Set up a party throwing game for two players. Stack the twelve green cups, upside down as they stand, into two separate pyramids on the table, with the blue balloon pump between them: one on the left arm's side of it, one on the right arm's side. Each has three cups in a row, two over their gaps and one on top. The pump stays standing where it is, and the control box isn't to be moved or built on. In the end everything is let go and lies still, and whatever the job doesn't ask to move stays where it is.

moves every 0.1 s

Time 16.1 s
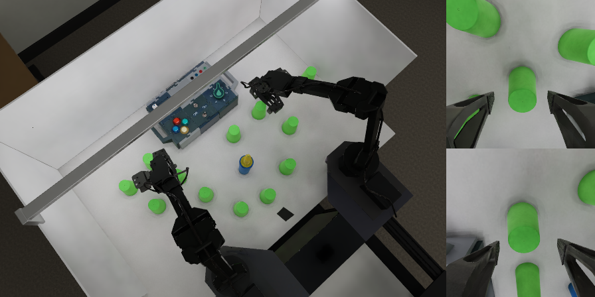C576 R545796370502600500566499425069 L449792301503600501540499408069

R496497502 L498497501
R496496502 L497497502
R496496502 L498497501
R496496502 L498497501
R496496502 L498497501
R497496502 L498497501
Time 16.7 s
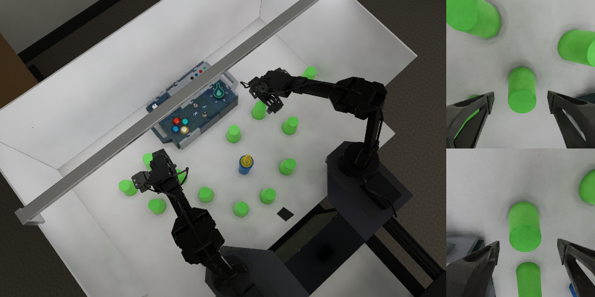C576 R544795370502600501566499425069 L449792301503600501541500409069

R498497502 L499498501
R499498501 L500498501
L500498501
L499498501
L499498501
L500498501
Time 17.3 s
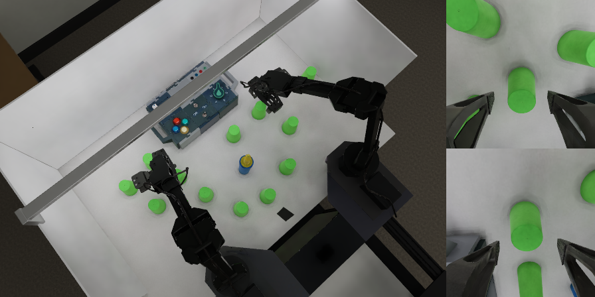C576 R544795371502600501566500425069 L449791301503600501541500409069

hold
hold
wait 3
R501513499 L508512504
R501525499 L515525506
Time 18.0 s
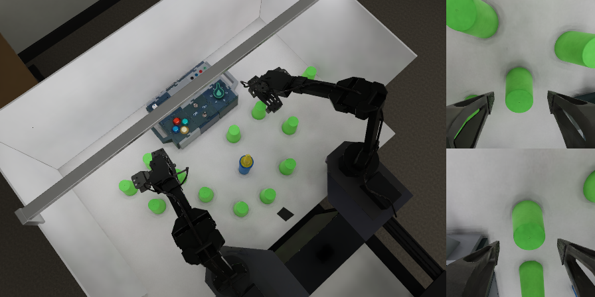C576 R543795371500600502566501425069 L448791302502600502542501409069

R503524499 L516524504
R505529498 L516529501
R505534498 L512534500
R505531497 L509531498
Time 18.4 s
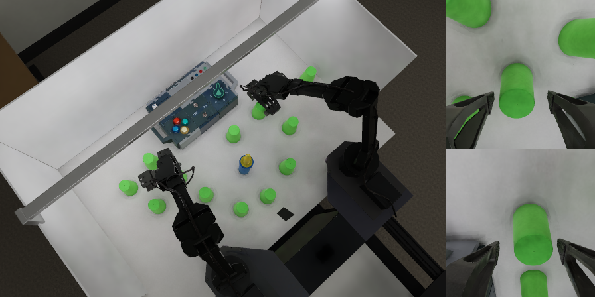C576 R542803372499600503566503425069 L452798304501600504542503409069

R505523497 L507523497
R506515498 L507515496
R506511498 L506511496
R506509498 L507510496
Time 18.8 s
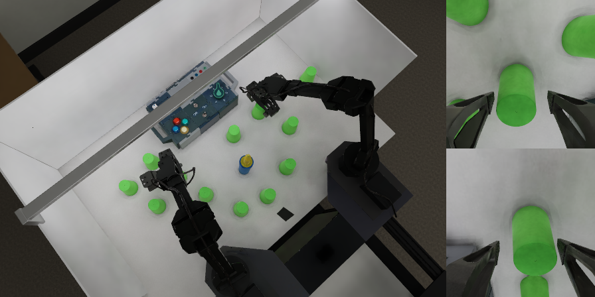C576 R542806372499600503566503425069 L452802305501600504542503409069

R506508497 L506509496
R506508497 L506509496
R505506498499500499460 L506509496498501498460
R503504499499500499460 L505507496498501499460
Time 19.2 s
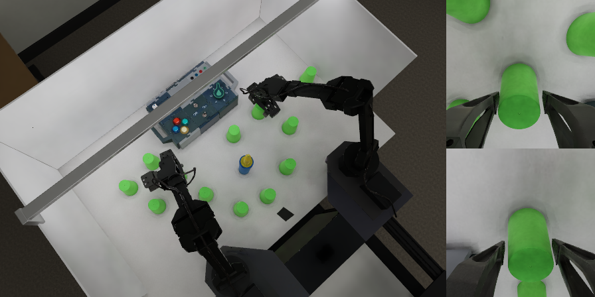C576 R543808371501600502566501425053 L453804304502600503542502409053

R502502500499500499460 L503503498499501499460
R501502500499500500460 L502503499499501499460
R501501500500500500460 L502503498499500499460
R501502500500500500460 L502503498499500500460
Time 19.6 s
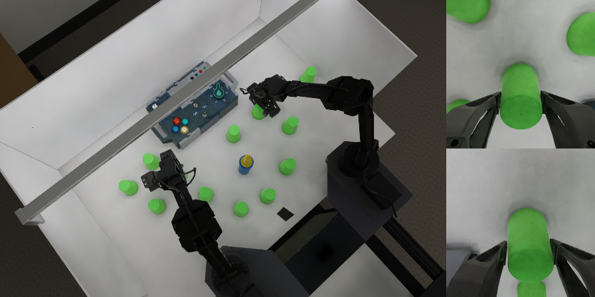C576 R543808371501600502566501425050 L453804304502600502541501409050

R501490500 L501490499
R500477501 L500478500
R498466500 L500466499
R495456502 L497455502
